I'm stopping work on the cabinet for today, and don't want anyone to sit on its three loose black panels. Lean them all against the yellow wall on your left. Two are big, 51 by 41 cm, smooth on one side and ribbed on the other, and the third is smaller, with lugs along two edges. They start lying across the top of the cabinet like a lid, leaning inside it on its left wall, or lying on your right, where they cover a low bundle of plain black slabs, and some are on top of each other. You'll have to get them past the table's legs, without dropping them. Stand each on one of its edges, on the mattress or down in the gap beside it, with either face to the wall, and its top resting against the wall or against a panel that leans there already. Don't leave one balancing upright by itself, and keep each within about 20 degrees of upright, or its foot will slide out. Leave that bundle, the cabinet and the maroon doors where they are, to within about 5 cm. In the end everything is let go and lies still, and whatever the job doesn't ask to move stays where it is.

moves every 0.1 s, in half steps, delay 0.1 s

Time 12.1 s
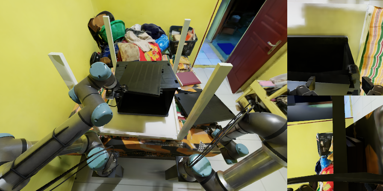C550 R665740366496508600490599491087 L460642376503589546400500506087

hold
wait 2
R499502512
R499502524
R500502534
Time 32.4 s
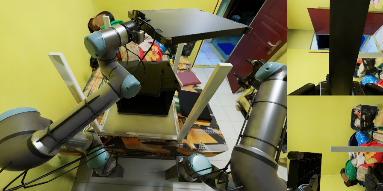C550 R633589379473499596500600500087 L504548403561502579502600496032

L300444354496504500490
L295454331496504500490
L338466360
L352476359
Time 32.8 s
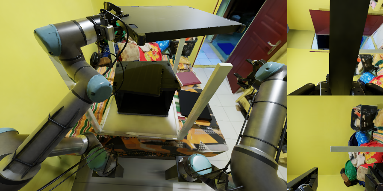C550 R633589379473499596500600500087 L480540387562504578501600494032

L392486387496502500490
L425494419
L454498449
L475500472
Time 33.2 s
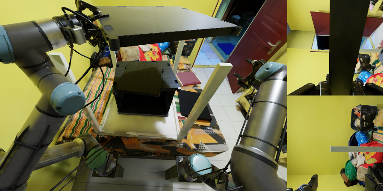C550 R633589379473499596500600500087 L465538373563505578501600493032

L488500485
L495500492
L498500496
hold
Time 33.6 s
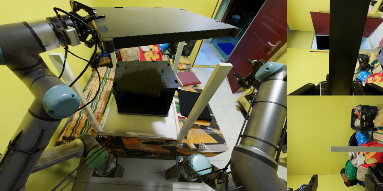C550 R633589379473499596500600500087 L463538371563505578501600492032

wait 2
L496498500
L487492511503496506490
L475484527503490514490
L457476549503484526490
L435470569502478536490
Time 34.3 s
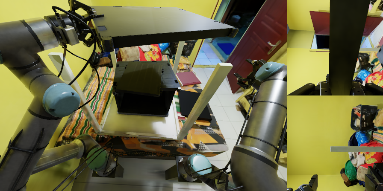C550 R633589379473499596500600500087 L462537372561506579499600493032

L411464586501472544490
L382462599499468550490
L351462608496466555490
L321466611492464559490
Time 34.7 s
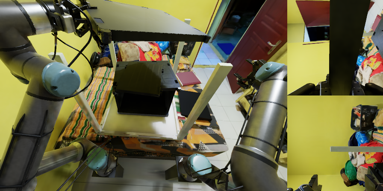C550 R633589379473499596500600500087 L452533381551515585483598493032

L288472609486464560490
L261480598482464558490
L308488571485474544490
L291496554484474540490
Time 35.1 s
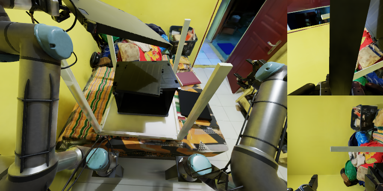C550 R633589379473499596500600500087 L429529395532529590461591484032

L275502536482476538490
L245508521480474538490
L294508510483480528490
L284514493481480526490
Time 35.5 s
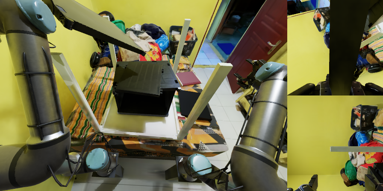C550 R633589379473499596500600500087 L402528400516540590449582473032

L284520477482482522490
L275524461480482522490
L279528449482482520490
L301528443484484516490
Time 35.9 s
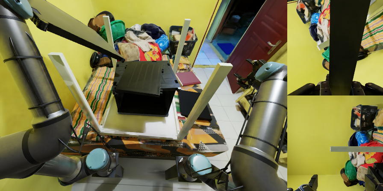C550 R633589379473499596500600500087 L376530398504548588444574462032

L335526443487488511490
L379520454491490507490
L422514468494494505490
L456508483
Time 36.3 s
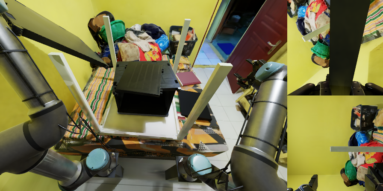C550 R633589379473499596500600500087 L355533392496553585442568455032

L479506490
L490504497
L496502498
hold
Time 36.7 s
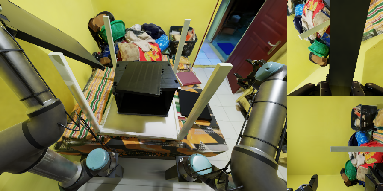C550 R633589379473499596500600500087 L351534390494553584442567454032

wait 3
L496508504498502500490
L489524511494504505490
L476548521489508511490
L463578530484514520490
L450612541477520527490
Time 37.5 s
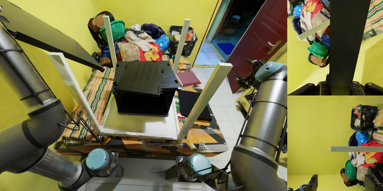C550 R633589379473499596500600500087 L350536391495555583440565454032

L439642549471528531490
L433670553466536536490
L429694554462542540490
L429714550458548541490
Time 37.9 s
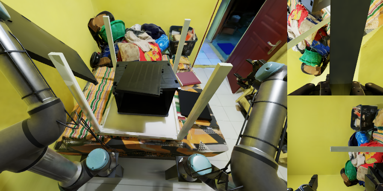C550 R633589379473499596500600500087 L343552396496563577428551454032

L432728541458552541490
L439734535456556541490
L446736524458560537490
L455730515459560534490
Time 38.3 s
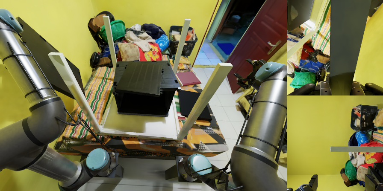C550 R633589379473499596500600500087 L334578402499576565412530464032

L462720506463560530490
L472700499467556526490
L479676494470550519490
L485644494475542515490
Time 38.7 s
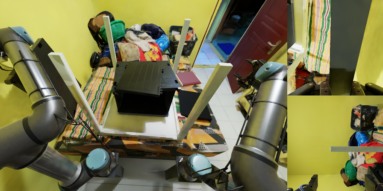C550 R633589379473499596500600500087 L329604403503585552402513483032

L491606493483532510490
L495570494489520507490
L498540498494512503490
L500522500496506502490
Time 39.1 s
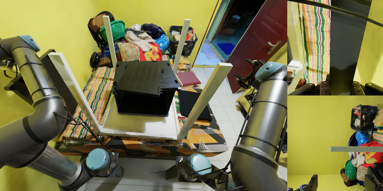C550 R633589379473499596500600500087 L328618402506589545400508497032

L500512500
L500508500
L500506500
L500504500
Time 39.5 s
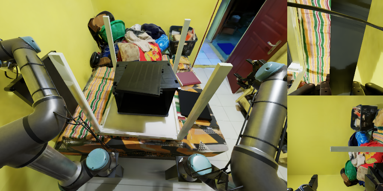C550 R633589379473499596500600500087 L328620402506590544400507498032

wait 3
L496512500
L492520501500500496490
L488526501
L486528501501498494490
L484528500501496494490
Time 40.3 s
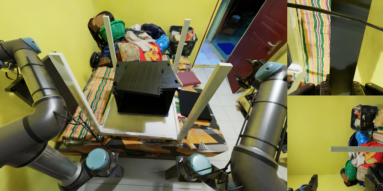C550 R633589379473499596500600500087 L327622402506590543400508499032

L484528500502496496490
L486526499
L488520499500498496490
L490518499
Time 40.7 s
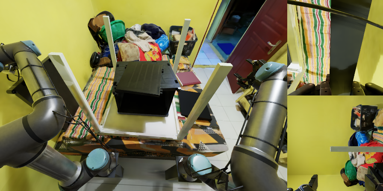C550 R633589379473499596500600500087 L325625402508590544400510498032

L490516499
L492516499502498496490
L492516499
L492514499
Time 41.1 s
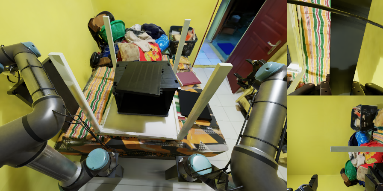C550 R633589379473499596500600500087 L324627402509590544401511497032

L492512499
L492512499
L494510499
L494510501500498498490
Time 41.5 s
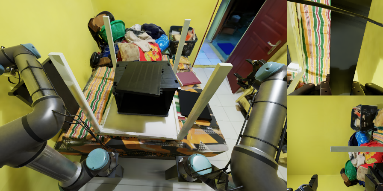C550 R633589379473499596500600500087 L324629402509589544401512497032

L496506500
L496506500
L496506498
L496506498
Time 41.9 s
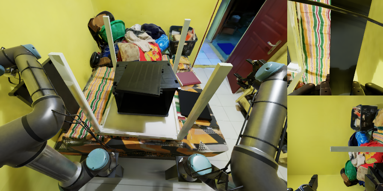C550 R633589379473499596500600500087 L323630402509589544401512496032

L496506498
L496508498
L496508500500500498490
L496508500
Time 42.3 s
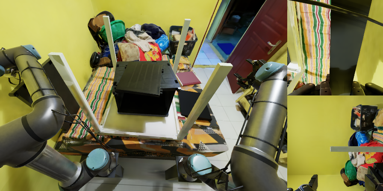C550 R633589379473499596500600500087 L323631402509589544401512496032

L494506501
L494506499500498498490
L496504498
L496502498
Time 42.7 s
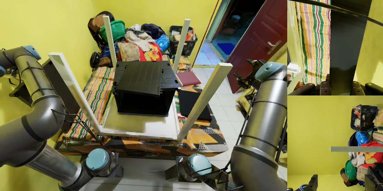C550 R633589379473499596500600500087 L322632402510589544401513496032

hold
hold
hold
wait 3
L500498500502500498540
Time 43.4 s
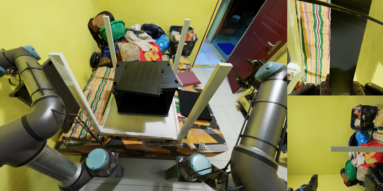C550 R633589379473499596500600500087 L322632402510589544401514495032

L500496498502502498540
L497486494501498506540
L495476488499494512540
L495476488499494514540
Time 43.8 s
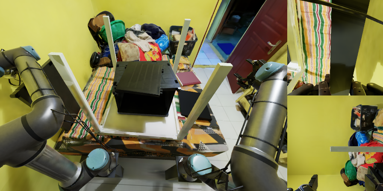C550 R633589379473499596500600500087 L321632402510589544401514495044

L499468486499494512534
L501466486499496510518
L500460484499498508516
L500456484499498506513
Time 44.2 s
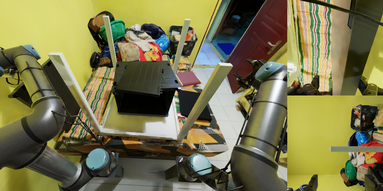C550 R633589379473499596500600500087 L321629400504590544401509492079

L502452484499498506500
L503456486499498506500
L503456486
L504454485
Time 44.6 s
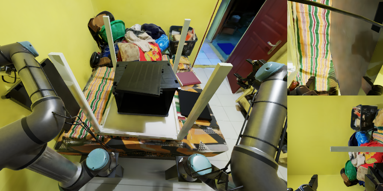C550 R633589379473499596500600500087 L321624398502590544401506491087

L504452483
L504458485
L503468488
L501480492
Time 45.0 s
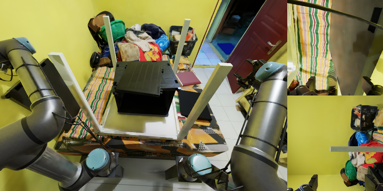C550 R633589379473499596500600500087 L321619397501590544401505491087

L499488494
L500494496
hold
hold
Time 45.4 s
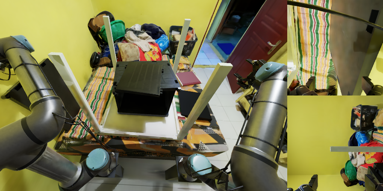C550 R633589379473499596500600500087 L321617396501590544401505491087

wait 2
L517488488500498498500
L562458457497494492500
L627418408496486484500
L699380346493476475500
L677398365494480479500
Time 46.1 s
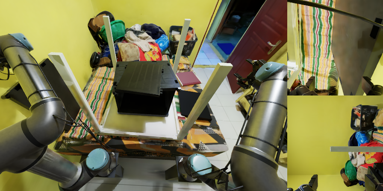C550 R633589379473499596500600500087 L327612391502590543401508488087

L720388318491474473500
L666420358492480479500
L705416311489476475500
L657440353492482481500
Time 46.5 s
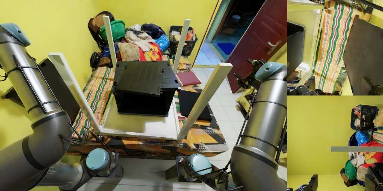C550 R633589379473499596500600500087 L351599372507591540404517478087

L691440311490476477500
L645458354492482483500
L666462324490478479500
L664470318490478479500
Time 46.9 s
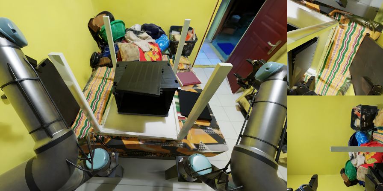C550 R633589379473499596500600500087 L372591352512592538408524469087

L644480338490482483500
L606488380493486487500
L566494425495492492500
L536498460498496496500
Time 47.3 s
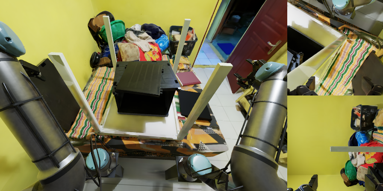C550 R633589379473499596500600500087 L388588333515592535413529461087

L518500480
L509500491
L506500495
L504500498
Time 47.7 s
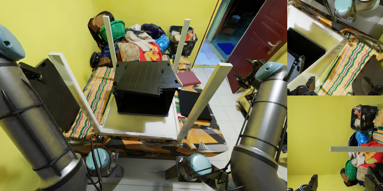C550 R633589379473499596500600500087 L391588329516592535414530460087

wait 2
L504504502
L517510506498504498500
L534520515496510496500
L555530522494518497500
L577542528491524495500
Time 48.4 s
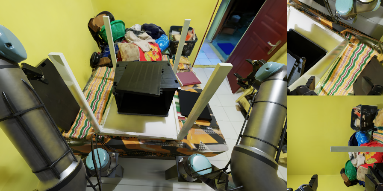C550 R633589379473499596500600500087 L394589330517593534413530461087

L598554530487532495500
L616566528485538496500
L629576521483542496500
L638586512482546498500
